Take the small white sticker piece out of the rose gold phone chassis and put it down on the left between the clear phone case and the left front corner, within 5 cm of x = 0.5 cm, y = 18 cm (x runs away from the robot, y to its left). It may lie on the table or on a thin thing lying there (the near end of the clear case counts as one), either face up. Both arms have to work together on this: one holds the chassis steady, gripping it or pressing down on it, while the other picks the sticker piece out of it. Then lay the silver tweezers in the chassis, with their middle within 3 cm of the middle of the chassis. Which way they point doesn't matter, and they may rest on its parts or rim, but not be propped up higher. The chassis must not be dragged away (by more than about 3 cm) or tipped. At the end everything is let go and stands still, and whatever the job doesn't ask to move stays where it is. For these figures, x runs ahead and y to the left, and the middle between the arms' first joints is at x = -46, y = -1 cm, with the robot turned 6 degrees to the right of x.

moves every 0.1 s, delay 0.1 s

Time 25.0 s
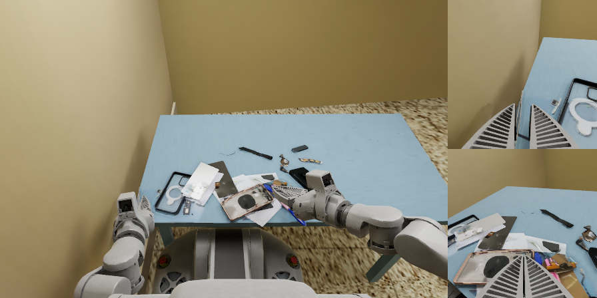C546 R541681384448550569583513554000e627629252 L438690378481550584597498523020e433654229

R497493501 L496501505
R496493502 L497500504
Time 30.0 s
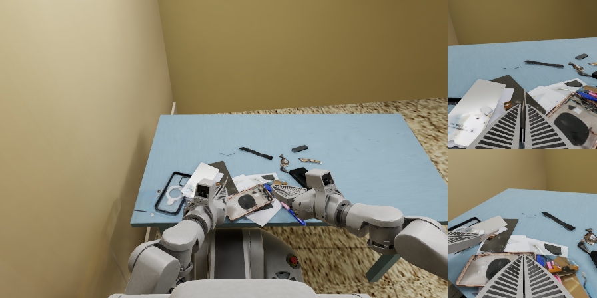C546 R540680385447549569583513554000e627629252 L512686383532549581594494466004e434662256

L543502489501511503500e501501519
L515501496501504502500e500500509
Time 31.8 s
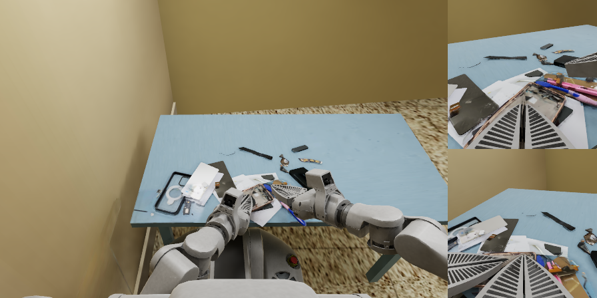C546 R540680385447549569583513554000e627629252 L523691381538549578590498457004e433662260

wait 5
L500499500500500500519
L500499500500500500520
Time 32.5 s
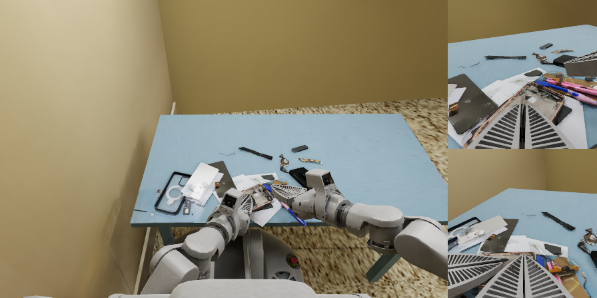C546 R540680385447549569583513554000e627629252 L523692380538549578590498457010e433662260

L499495498500500500512
L499492497
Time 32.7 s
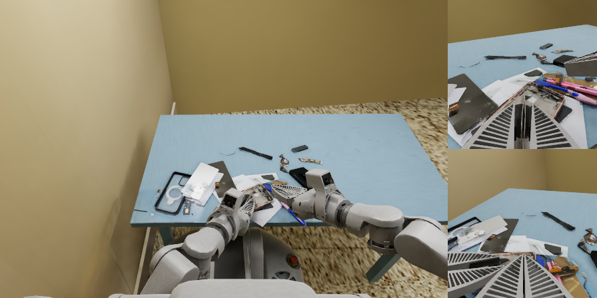C546 R540680385447549569583513554000e627629252 L523691380539549578590498457022e433662260

L497487495500499500500
L495483493501498499500
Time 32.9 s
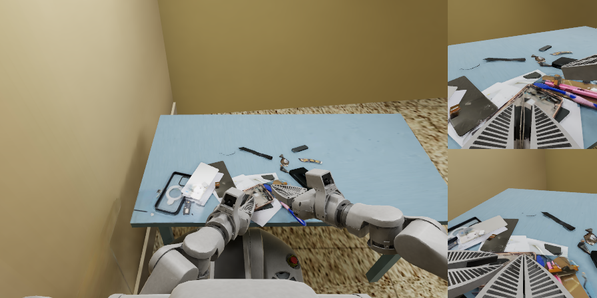C546 R540680385447549569583513554000e627629252 L522688379538549578590498457022e433662259

L494472490504496498500
L493464488505493498500
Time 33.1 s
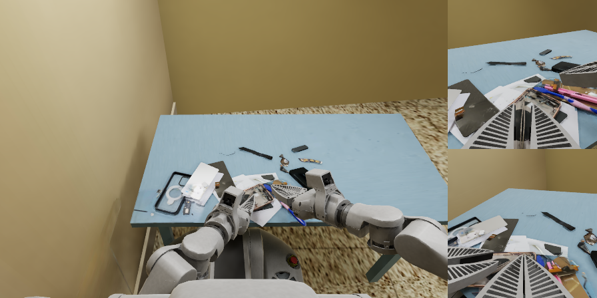C546 R540680385447549569583513554000e627629252 L521683378537546581591498459022e434662256

L496476492503495498500
L499492497
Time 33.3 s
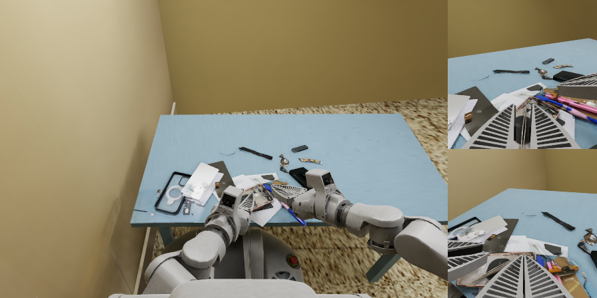C546 R540680385447549569583513554000e627629252 L521677376535543583593497463022e435662254

L498500500
hold
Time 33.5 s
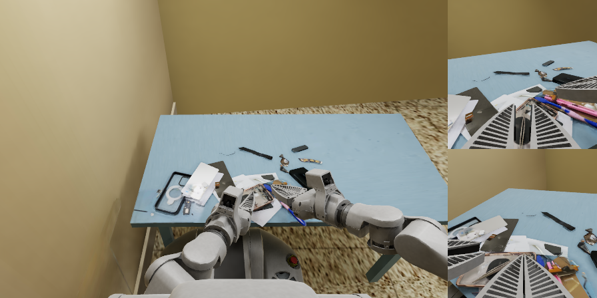C546 R540680385447549569583513554000e627629252 L521677376535543583593497463022e435662253

hold
hold
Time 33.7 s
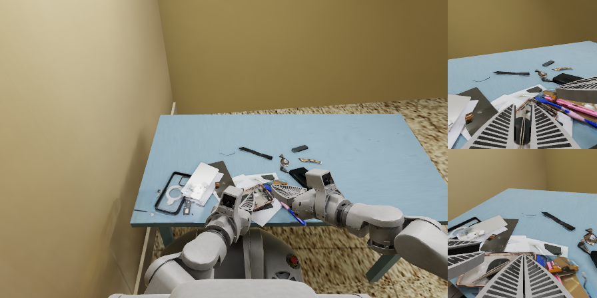C546 R540680385447549569583513554000e627629252 L521677376535543583593497463022e435662253

hold
hold
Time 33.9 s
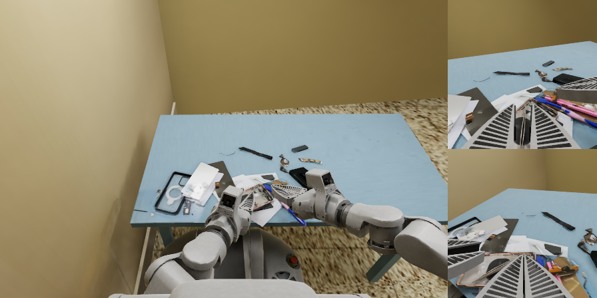C546 R540680385447549569583513554000e627629252 L521677376535543583593497463022e435662253

hold
hold
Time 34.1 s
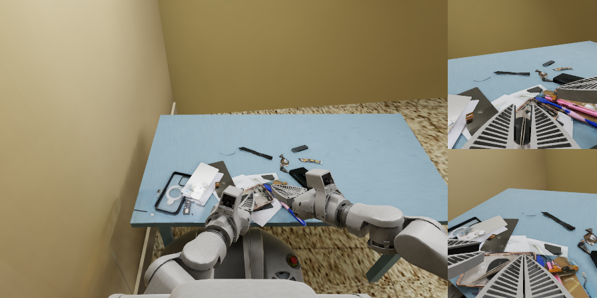C546 R540680385447549569583513554000e627629252 L521677376534543583593497463022e435662253

hold
hold
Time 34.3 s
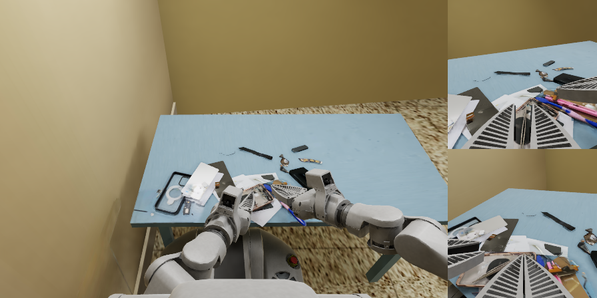C546 R540680385447549569583513554000e627629252 L521677376534543583593497463022e435662253

hold
hold
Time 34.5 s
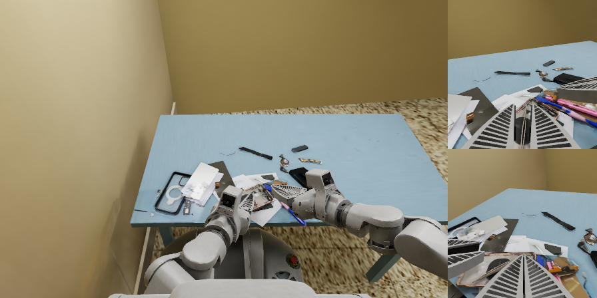C546 R540680385447549569583513554000e627629252 L521677376534543583593497463022e435662253

done
